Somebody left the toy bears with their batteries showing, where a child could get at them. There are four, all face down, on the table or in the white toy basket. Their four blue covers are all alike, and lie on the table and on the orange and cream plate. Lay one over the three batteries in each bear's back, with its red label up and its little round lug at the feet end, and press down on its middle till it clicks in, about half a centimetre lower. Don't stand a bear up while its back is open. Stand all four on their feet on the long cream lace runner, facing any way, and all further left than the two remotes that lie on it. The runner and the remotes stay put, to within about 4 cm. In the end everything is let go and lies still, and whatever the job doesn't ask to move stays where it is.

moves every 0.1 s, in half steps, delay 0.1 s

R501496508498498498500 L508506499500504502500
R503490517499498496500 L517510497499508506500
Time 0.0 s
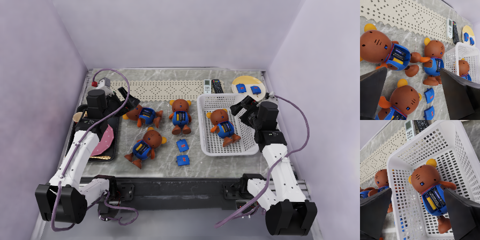C560 R571687373493547588583552479087 L448681378530544585581441502086

R508480538496494489481 L537522494496518512478
R511462559496492485481 L557536489495528517478
R513442579501488480486 L569546485494536523483
R518440588502486478500 L572548482495538528500
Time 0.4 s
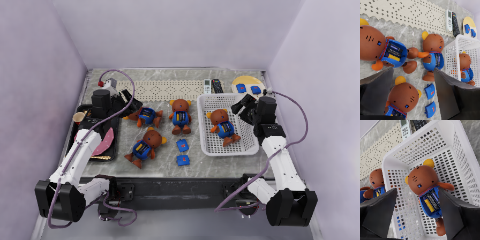C560 R571689378493552585585548478069 L455684377536547581583444496065

R520452588500484476500 L571548477497540528500
R522460589498482475500 L569548475499542530500
R522470589498482475500 L568546471501542529500
R522476587498482477500 L566544468503544529500
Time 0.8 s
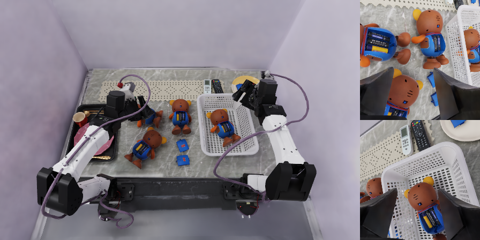C560 R574684392493556583590539481068 L467692372547554570586453479065

R522482587500482478500 L564544466505544529500
R524486587499482480500 L563544464505544529500
R524492587499482480500 L561546460505544529500
R526496587499482480500 L560546457505544529500
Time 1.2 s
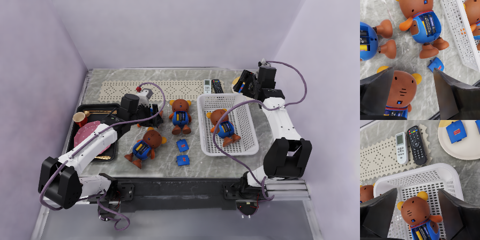C560 R577685405492559580594530487068 L478699366554560559584463460065

R526504585499482480500 L556544455506546527500
R527508584499482480500 L555544452508546528500
R527514580499482482500 L553542450508546526500
R527516580499482482500 L553540448508548524500
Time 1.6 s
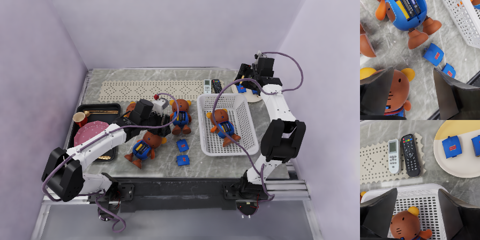C560 R580689418492563577597522492068 L488706358558567546577474441065

R528522578499482484500 L550542445510548524500
R528526576499482484500 L548542445510548524500
R529532572499480484500 L546542441510550524500
R529536568499480484500 L543542438510550524500
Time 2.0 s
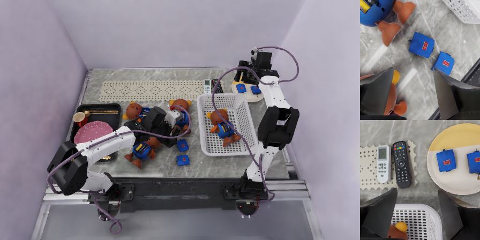C560 R584696430491566575599515499068 L496713349560573533562483424065

R530538564499480484500 L539542438511550522500
R528540561498482486500 L537538435512552522500
R529544560498482486500 L533534437513550520500
R527548557498482486500 L531534438513550518500
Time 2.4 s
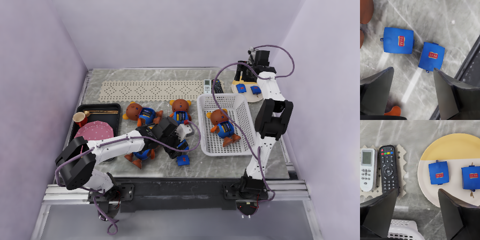C560 R588705439490569572599509505068 L503720337559578520542491410065

R528550551498482488500 L522526455512538514500
R525546543500482488500 L515516472509528510500
R521534534500484490500 L508508487507518507500
R518524527501486492500 L505502495505512505500
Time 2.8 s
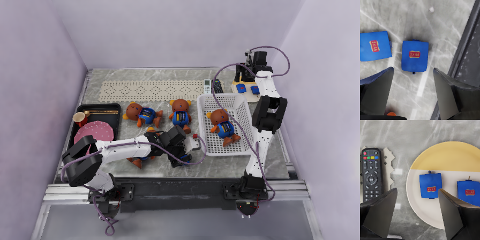C560 R592716446489572569599504512068 L506724329557582511525496403065

R514512525503488494500 L504500499504508503500
R512508522505490495500 L504496501504506503500
R511508518503492496500 L504496503
R511506518503492496500 L504496503
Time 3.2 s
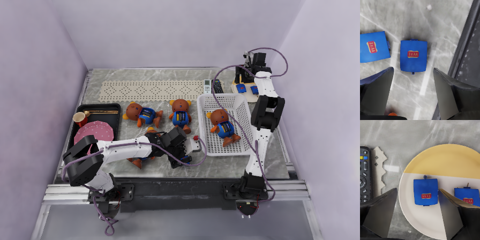C560 R594721449488573567599501516068 L506725329556582511522497403065

R509500518505492497500 L504496503
R510498516505492497500 L506494503
R508500513504494499500 L508492503
R510500516504494499500 L508490503
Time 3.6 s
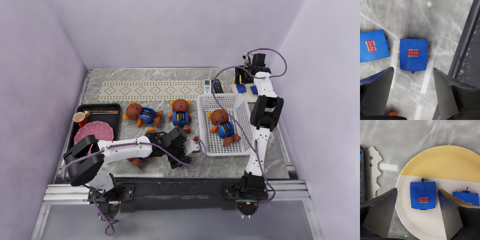C560 R594723450488573567598500518068 L505726329555583510521498402065

R508500513504494499500 L508490503
R508496512504494499500 L504494503
R507490509504496499500
R504484511504496499500
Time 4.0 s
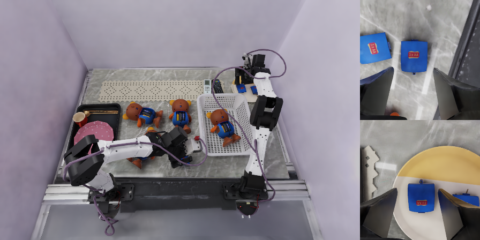C560 R595725450488574566598499519068 L506725329555583511521499402065

R505486509
R504486511
R503490507
R502494502
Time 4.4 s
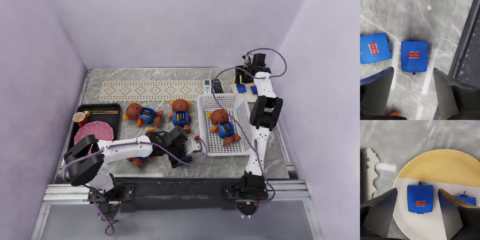C560 R595724452488573567598498520068 L506725329555583511521499402065

R502500500
hold
hold
hold
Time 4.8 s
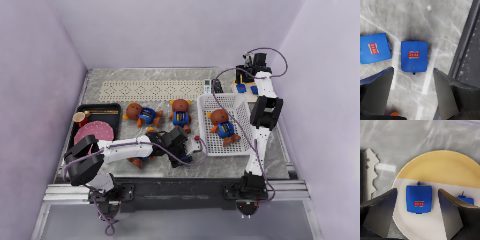C560 R596724452487573567598499520068 L506725329555583511521499402065

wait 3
R500508498 L502508500
R503518496 L504518501
R503528494 L504528501
R504536490 L506536501
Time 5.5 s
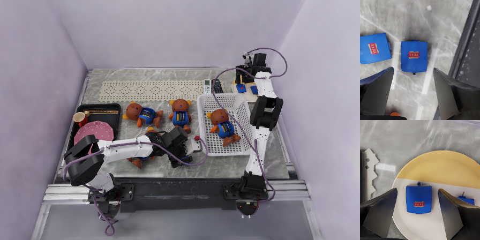C560 R596725452487573567598499520068 L507725329555583511521499402065

R506530491 L504540501
R505516495506502501500 L500540498
R506500501508502499500 L497538495
R504494501508502499500 L493540495498502502500
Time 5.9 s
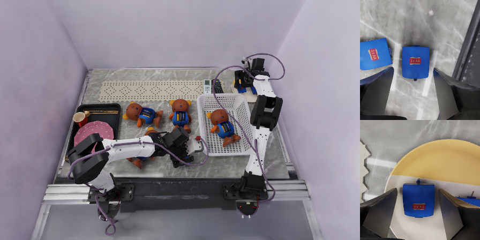C560 R596733450487575565598500520068 L508727330556582511521499402065

R502490498508502499500 L493540495
R503496494 L493542493
R502496490 L491540492
R502496488 L491534490
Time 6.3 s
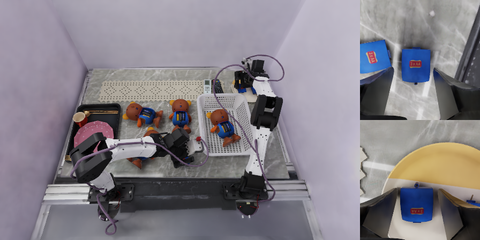C560 R596733451487572568598498520068 L509729331556582511521499402065

R500496486 L489528492
R501498484 L489524490
R501496482 L489524492
R501496482 L488526490
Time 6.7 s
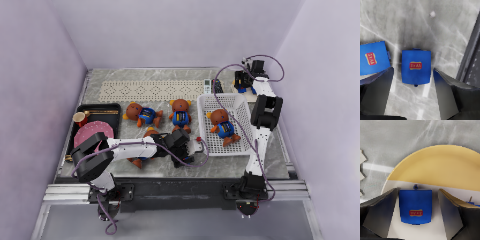C560 R597733452487571569598498520068 L509730331557582511521499402065

R501496482 L489522490
R500496488 L493514493
R499498492 L501504496
R499498496
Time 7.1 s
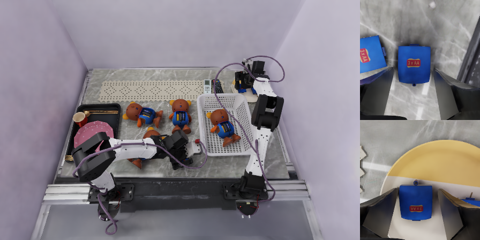C560 R597733450487572569598498520068 L507733330555583510520499402065

R499496496
R498496498
hold
hold
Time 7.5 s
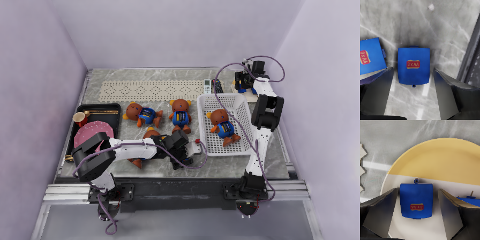C560 R597733449487572568598498520068 L508733330556582510520498402065

hold
hold
hold
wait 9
R500498502500500500471 L498500500500500500475
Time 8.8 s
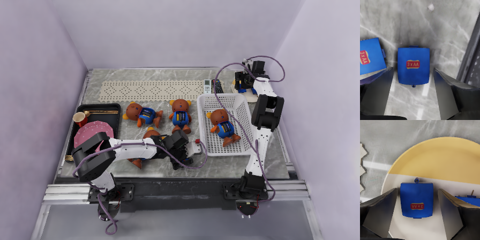C560 R597733449487573568598499519068 L508733330556582510520498402065

R500498502500500500471 L498500500500500500475
R502498502500500500479 L498500500500500500482
R499498504502500500494 L498500500500500500495
R499498504502500500495
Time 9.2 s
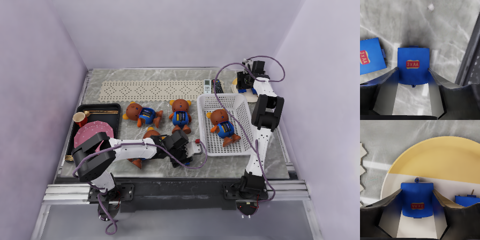C560 R597733449487573567598499519045 L508733329556582510520498402044

R501498504502500500495
R499498504502500500505 L498500500500500500506
R499498504
R499490504 L498494500
R501484504 L500486500
R504470499502506498500 L494466501502498500500
R507458493502512498500 L488446500502496500500
R513452480502528498500 L477422504502490500500
R521446469503540496500 L473402514505486497500
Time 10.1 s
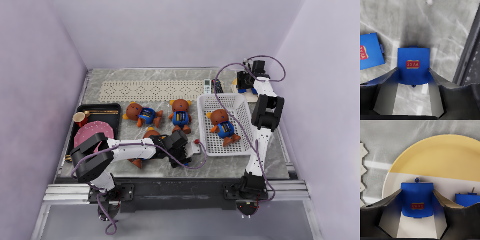C560 R597732448488573567599501517045 L506732328554584509520498402044

R527450458503552496500 L464398522507478493500
R533456461505558495500 L452402531507470493500
R531466463505562495500 L434420534507462495500
R529474462505564495500 L422434532507458497500
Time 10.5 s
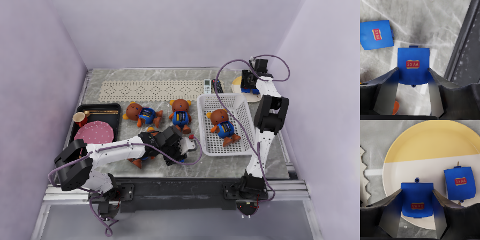C560 R601724441503574567600500495045 L500720329556582514526499403044

R527476460505564495500 L412448530504456499500
R530476456505564495500 L405460525504456501500
R532476455505566495500 L401468522502454502500
R534476453505566493500 L401468522502454502500
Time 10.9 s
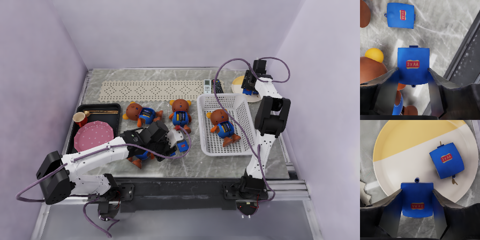C560 R604721435522574563594499467045 L488712333555580526542501409044

R533482449503566494500 L401468522502454502500
R532488442499566494500 L401468522502456502500
R531492436497566495500 L402474518502458502500
R532494432495566495500 L404482516502458502500
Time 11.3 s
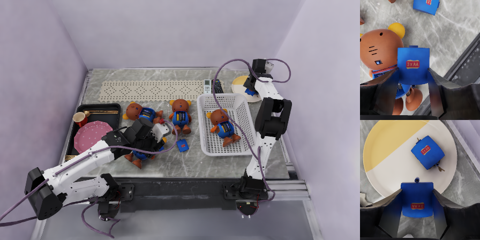C560 R607717431538573557583500445045 L477707335550578536557501418044

R532490430495566493500 L411504513500462502500
R532484430495568493500 L419522511500464502500
R531476434497568491500 L440530508500472502500
R533468439500568490500 L456526509502478502500
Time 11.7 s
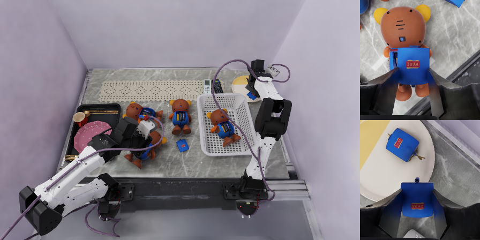C560 R611717422553575540561499421045 L462707337542578546572502431044

R533472439498566489500 L478510511502486500500
R532482432496566489500 L488498514504490501500
R532508428491566490500 L495492515506492499500
R533534426488566490500 L497490516506492499500
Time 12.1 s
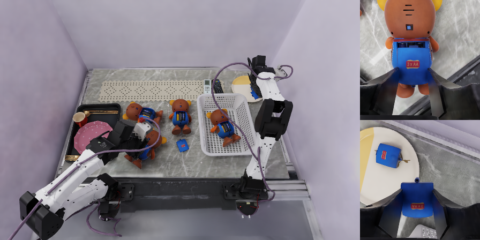C560 R614709416563573526535503406045 L458710337539580546575501434044

R533566424483566491500 L497490516506492499500
R535588423481566493500 L497490516506492499500
R536594421481566491500 L498490514506494499500
R537588423483564491500 L500490512504494499500
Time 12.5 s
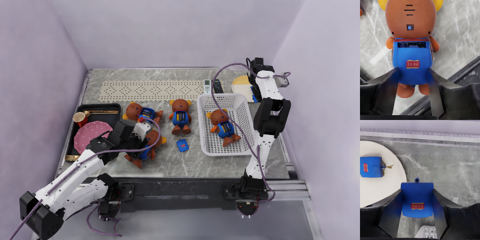C560 R615714409566575506507502400045 L458710337538579547576502435044

R536562439486548488500 L500492510
R536554445488542488500 L501492506
R531548450486536488500 L501492504
R528548454486532488500 L502494502
